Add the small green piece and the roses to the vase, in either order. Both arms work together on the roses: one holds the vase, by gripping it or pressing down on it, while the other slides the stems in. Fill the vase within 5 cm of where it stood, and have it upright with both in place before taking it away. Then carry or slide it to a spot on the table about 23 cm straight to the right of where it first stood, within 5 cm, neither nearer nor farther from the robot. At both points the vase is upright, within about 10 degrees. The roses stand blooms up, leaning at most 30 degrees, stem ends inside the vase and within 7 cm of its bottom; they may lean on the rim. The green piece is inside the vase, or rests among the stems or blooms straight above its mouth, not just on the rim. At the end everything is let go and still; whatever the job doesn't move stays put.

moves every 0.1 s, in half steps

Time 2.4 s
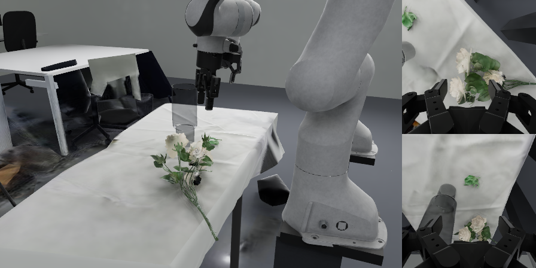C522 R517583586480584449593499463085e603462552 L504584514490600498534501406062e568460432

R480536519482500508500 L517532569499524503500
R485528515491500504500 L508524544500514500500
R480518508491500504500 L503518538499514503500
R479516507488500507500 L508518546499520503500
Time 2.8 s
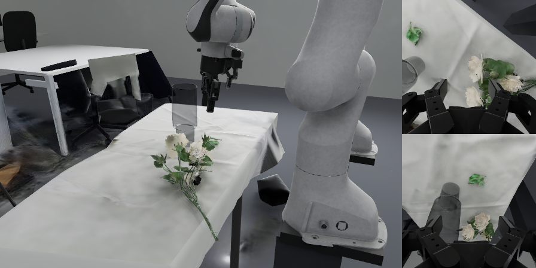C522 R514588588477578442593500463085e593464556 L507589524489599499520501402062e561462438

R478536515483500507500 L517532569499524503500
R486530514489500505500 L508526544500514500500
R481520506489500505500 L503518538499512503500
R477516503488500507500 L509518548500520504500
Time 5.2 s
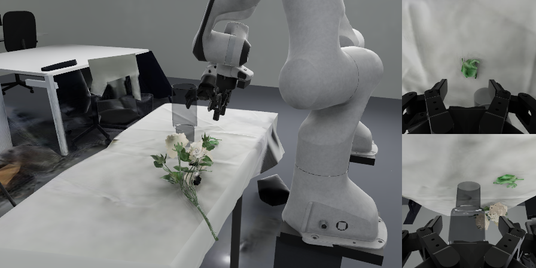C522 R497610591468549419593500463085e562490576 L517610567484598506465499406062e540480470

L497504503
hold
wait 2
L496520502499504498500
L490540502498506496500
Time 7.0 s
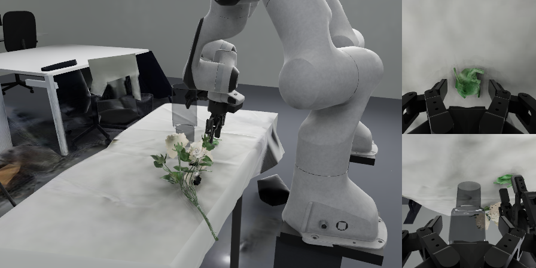C522 R497610591468549419593500463085e562490576 L513634568489599505458500409062e532494480

L499514503
L499512503
L498508501
hold
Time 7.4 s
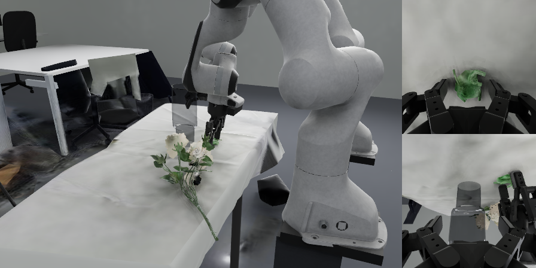C522 R497610591468549419593500463085e562490576 L513636568489599505458500409062e531496481

hold
hold
L501498502500500500460
L500498500500500500460
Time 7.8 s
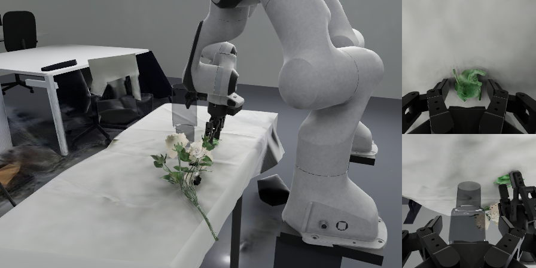C522 R497610591468549419593500463085e562490576 L513635569489599505458500409053e531496481

L500498500500500500460
L501502497499500498460
L501504497499500498461
L503508497499500498466
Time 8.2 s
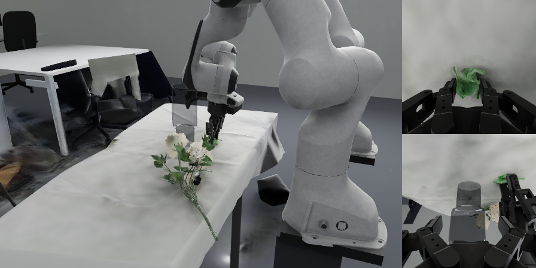C522 R497610591468549419593500463085e562490576 L512635569488599505458500409034e531495481

L504506498499502498466
L504506498499502498466
L504506498
L504506498
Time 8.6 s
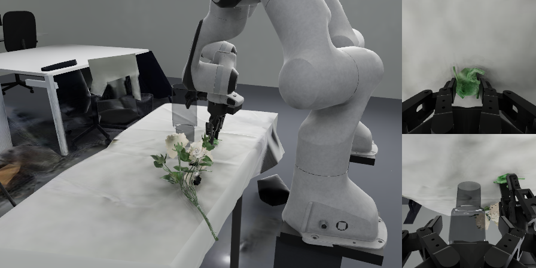C522 R497610591468549419593500463085e562490576 L512635569489599505458500409034e531495481

L504506498
L504506498
L504506498
L504506498
L504506498
L504506498
L504506498
L507484495
L512460493
L514434486
L508420482500498500490
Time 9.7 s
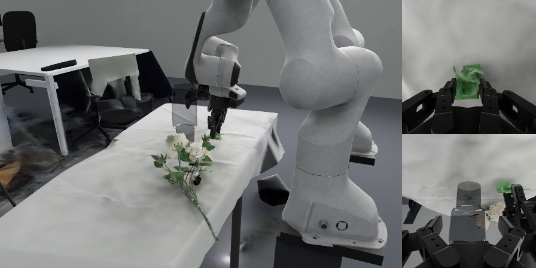C522 R497610591468549419593500463085e562490576 L514626567489599505458500409034e533490477

L504446483
R499506492498508501500 L497458473499496498490
R498512484498514501500 L493456462499494498490
R501514482500514500500 L490450461
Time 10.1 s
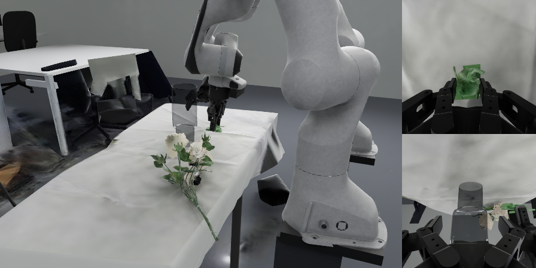C522 R497612589463548420591499457085e562489575 L513617561489599504461500408034e535482470

R499514477502516499500 L488452455499494498490
R495514472503522501500 L488462451500492496490
R500520468503522501500 L484464450500494496490
R502520467502522499500 L483456449501494497490
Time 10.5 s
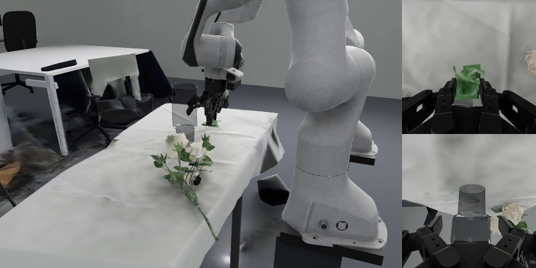C522 R496616584452548427583499445085e563487573 L510609551491600503466500406034e539474461

R497518471502524499500 L489458448499494498490
R499518470503522501500 L488462449499494498490
R494524464503520501500 L481460449499492498490
R487526462500520500500 L481460449500492496490
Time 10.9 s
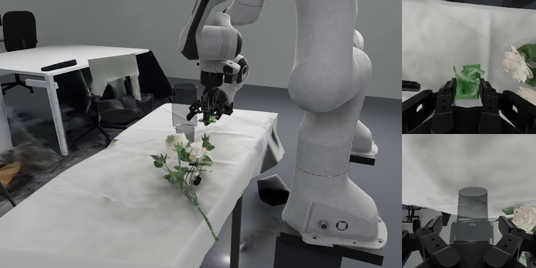C522 R495620577441548435573499432085e563485570 L506602541493600502472500404033e544469453

R487526464502520499500 L482462451499492498490
R480528467502510499500 L474462452501490497490
R473526470 L469464456500488496490
R468524474500502500500 L466466460500490496490
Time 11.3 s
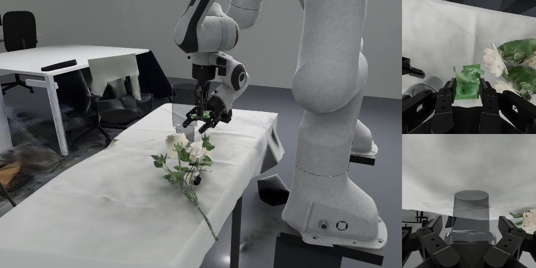C522 R491625571437548439569499428085e561486568 L501595532495600502480501402033e550465446

R475524476 L457468468498488496490
R480520478 L451472477500484494490
R481516484 L449476480500486494490
R488510492 L442482491500486496490
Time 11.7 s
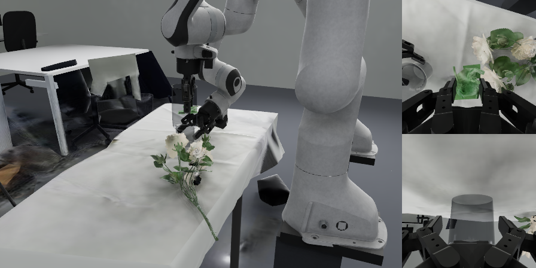C522 R486629566436548440568499427085e557490567 L490589525499600501492500400033e549464444

R499504498 L441488503500484496490
L440490505500484494490
L436492507500484494490
L437494515500484494490
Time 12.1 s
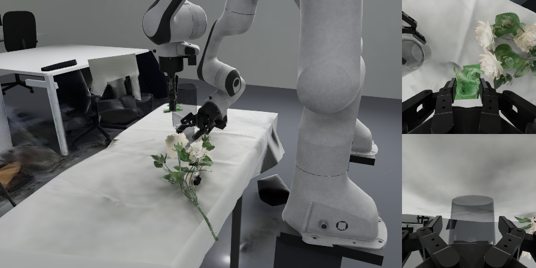C522 R485629566436548440568499427085e557490567 L477588526503600501504500400033e542467446

L440494518500484496490
R502498499502500499460 L441496514500486496490
R500498500502500499460 L451496512500488496490
R500498500500500500460 L458494513500490496490
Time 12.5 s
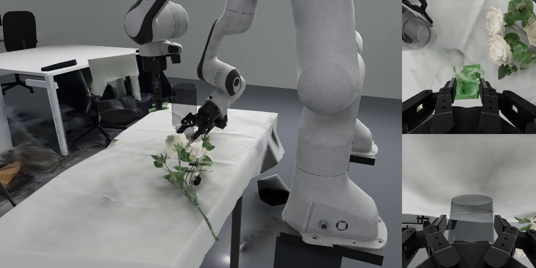C522 R486629566436549440568500427069e557490567 L466588529506600501515500401033e534471449

R500500500500500500460 L464496513501492497490
R501502502500500500460 L478496509499494498490
R500502500500498500460 L483494505499496498490
R500502500500498500460 L481494506500496500490
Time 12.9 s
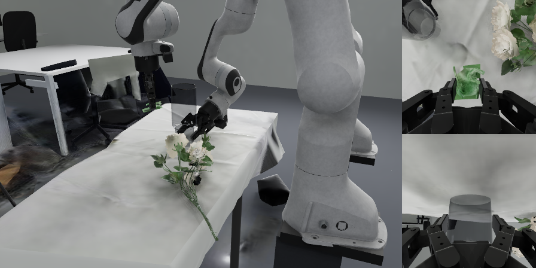C522 R486629566436549440568500427065e557490567 L461588530508600501519500402033e530474450

L481496506500496500490
L484498504
L485496506499496498490
L484494504
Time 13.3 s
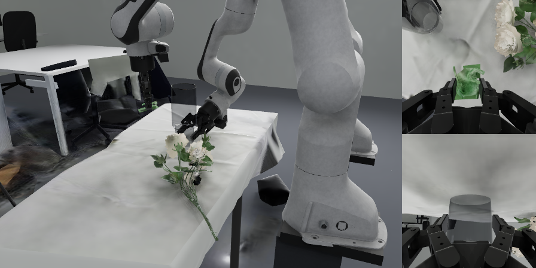C522 R486629566436548440569500427065e557490567 L458588531508600501522500403033e527475451

L486494503500498500490
L493496503
L497496503
L499496503
L499496503
L498496501
L498496501
L498496501
hold
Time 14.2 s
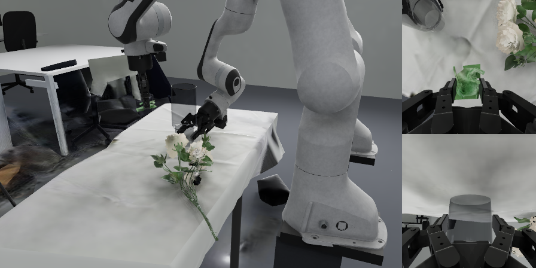C522 R486629566437548440569500427065e557489566 L456588531508600502523500403033e526476451

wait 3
R503492501503502492490 L495500509501498497490
R505484502507502484490 L487502516501494497490
R508476503513500473490 L481504523501494497490
R508470499513498469490 L483506522501494497490
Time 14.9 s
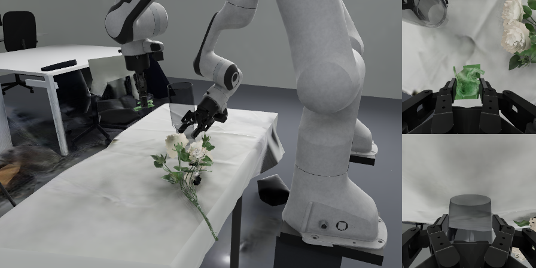C522 R487627567444560443568495427065e559485562 L454588534510600502526500403033e524479453

R506474498513500469490 L480504525501494497490
R506480500513500469490 L477504529501492497490
R509488501513500469490 L473506535501492497490
R507488501513500469490 L473506535501492497490
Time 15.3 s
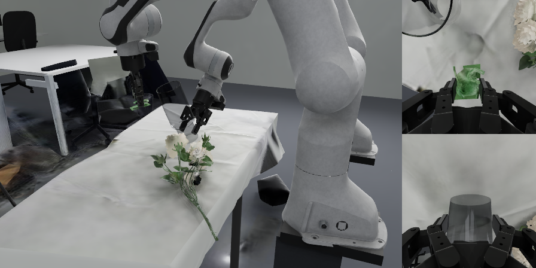C522 R488625567460577451566487426065e562480555 L449589540511599504531500405033e520483456

R504486500513500469490 L472504533501490497490
R506488498512500471490 L477504527501492497490
R502488499506500482490 L485504517
R504488500508500482490 L489502515499496498490
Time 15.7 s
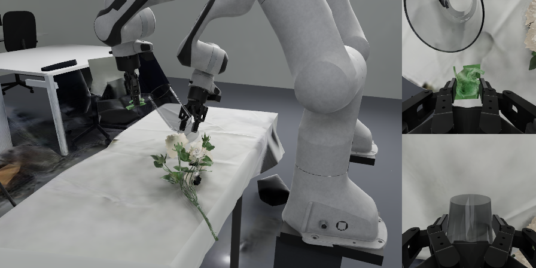C522 R489624567475587457563481425065e562479550 L445590544512599505536500407033e516488460

R509490505508500477490 L488500513
R502488499509500479490 L491502515501496497490
R500488496507500484490 L491504510
R507492501506500482490 L491504510
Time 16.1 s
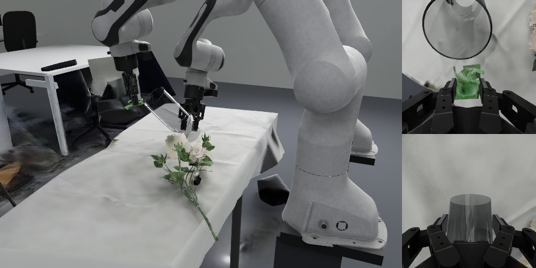C522 R490624568488592463560477423065e562479547 L443590547512599505538500407033e515491461

R505492502507500480490 L490500513501496497490
R499492498505500487490 L494502511
R502492499508500482490 L496502506
R509490501510502472490
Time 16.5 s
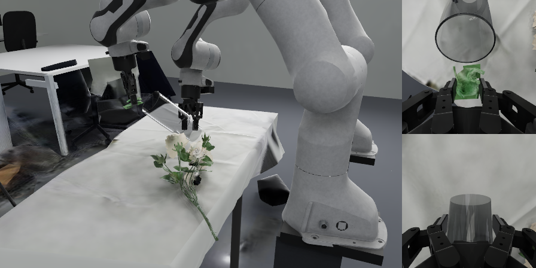C522 R491623568502595468556473422065e561480544 L442591548513599505539500408033e514493462

R503488503510500472490
R499490498508500482490
R505494502502500490490
R505494502
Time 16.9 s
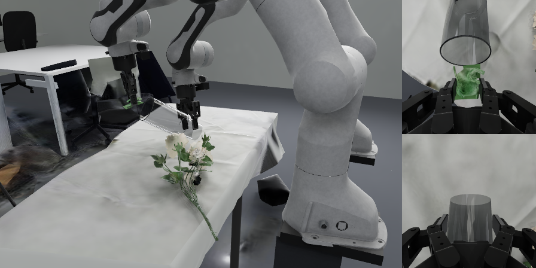C522 R491623569513595473553470421065e558482542 L442590548513599505539500408033e514493462

R499492498
R499494498
R501494497
R501494497
R501496497
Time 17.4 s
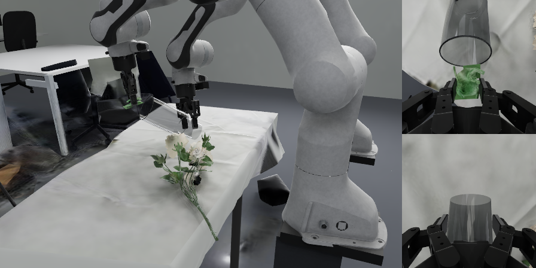C522 R491622568513595473553470421065e559482542 L442591548513599505539500408033e514493462

hold
hold
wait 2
L514510507
L528520515
